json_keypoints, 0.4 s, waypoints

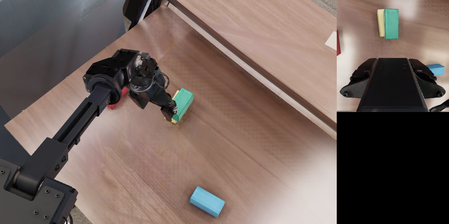R 282 92 124, 18 -16 -97, 26 -94 20, 51. Camera 52 -195 829, 30 34 -89, 74 -67 0
{"arm": {"points": [259.4, 111.1, 240.8, 272.5, 125.6, 117.3, 290.7, 58.7, 131.6]}}

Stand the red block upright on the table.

{"arm": {"points": [321.4, 201.0, 199.5, 276.2, 217.6, 84.0, 294.6, 149.4, 88.7]}}
